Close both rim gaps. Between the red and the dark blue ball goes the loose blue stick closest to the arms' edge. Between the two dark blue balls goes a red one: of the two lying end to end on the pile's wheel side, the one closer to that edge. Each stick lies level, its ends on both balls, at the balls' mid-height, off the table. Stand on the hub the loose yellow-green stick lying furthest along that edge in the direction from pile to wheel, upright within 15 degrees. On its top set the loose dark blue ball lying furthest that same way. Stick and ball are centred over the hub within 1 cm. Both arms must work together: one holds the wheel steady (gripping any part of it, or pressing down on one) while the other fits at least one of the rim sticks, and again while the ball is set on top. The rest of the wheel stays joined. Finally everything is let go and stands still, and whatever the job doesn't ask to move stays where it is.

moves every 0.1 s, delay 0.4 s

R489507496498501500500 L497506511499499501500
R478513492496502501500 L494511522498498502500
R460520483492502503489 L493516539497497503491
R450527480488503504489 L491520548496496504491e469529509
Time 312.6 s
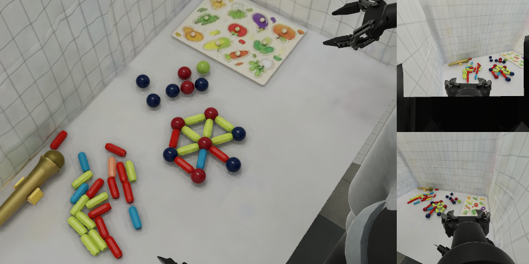C559 R568708441423557529535499594090e699642367 L473709309451560563580501561089e587667223

R441530477485504505482e473554543 L493520552497496504487e452519495
R438531477484505505488e466556541 L494521548496496503491
R437532474484504505482 L495525547494495503486
R437532476483505505488 L493526548492494504490e393510503
R438533478483506505483e449555507 L493529553490493503481e386520531
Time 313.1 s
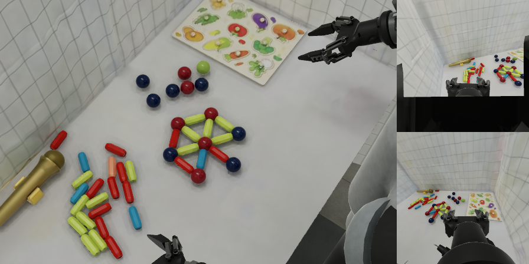C559 R554718436423559526541513590080e693657376 L468716323442560555574510566081e576676226

R439532480484506506489e449548503 L490530556487491504486e393529561
R451533486487504504488 L488533560483491500473e392524587
R460533491490503503493 L487535563481493496480e403514602
R473527498494503502494 L485531549481503489477e405478579
R482522499495502502500 L488530533484511480487
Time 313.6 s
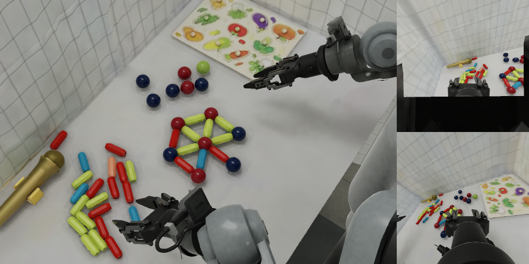C559 R525736425421559517548541578056e674683386 L463728345432562539563522575059e533681230

R491511500e488509489 L484521509486515479492
R497503500e493506488 L488516503489518479500e425395527
R499498501 L487511495490518481500
L487509493491518483500
L486506492493515487500
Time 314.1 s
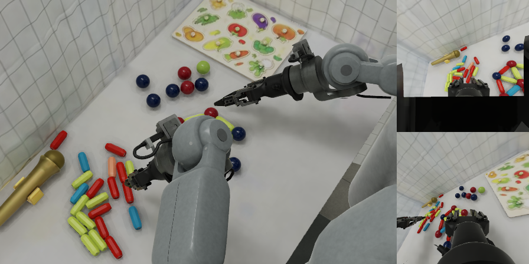C559 R511750422420558513549553569046e659695385 L463746368451585520572527563028e488674266

L488505493494513490500e490438544
L491505495495509493500e496459536
Re497502494 L489502496496507496500
Re497502494 L493502496498503498500
L496501498e500494506
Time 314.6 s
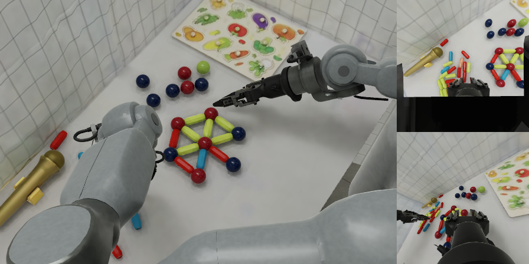C559 R510750422419558513549554569046e658696382 L463752369492598516595502532027e465629284

Le500495505
hold
hold
hold
R496507497 L499506500
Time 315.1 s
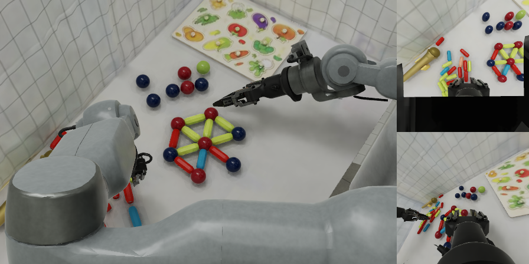C559 R510750422419558513549554569046e657697381 L460753368496599513596500527027e464620292

R493513494 L497513501
R490515493 L497516500500499500500e501499518
R489514494 L498516499e502496521
R490511496e488507491 L497512498
R492510496e489506489 L497510498
R494506497 L499507500e502494516
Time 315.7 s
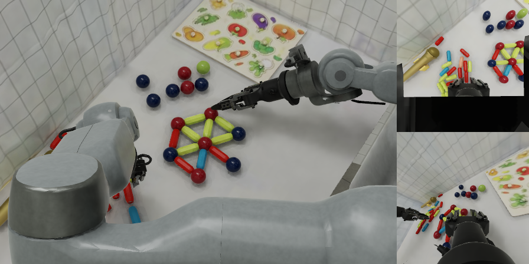C559 R509753421419558513549553569046e656697380 L460756369497599514596500527027e464621294

R496504499 L499505500e503489520
R497501500 L497501499499500501474
L497500498499500500474
L499500500500500500483
L498500500500500500484
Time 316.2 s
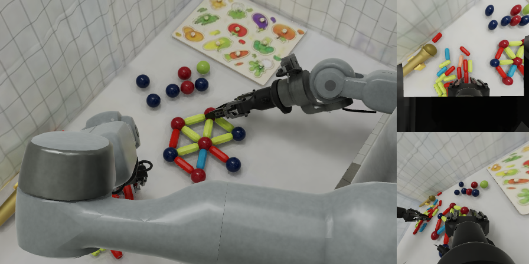C559 R505758419419558512549554569046e652700377 L460761369497599514596499528027e465620301

L499500500500500501484
R500500500500500500460 L500488500
R500500500500500500460 L501476500
R500500500500500500464 L511465506500503500490
R500500500500500500465 L524461512500507499490e506461510
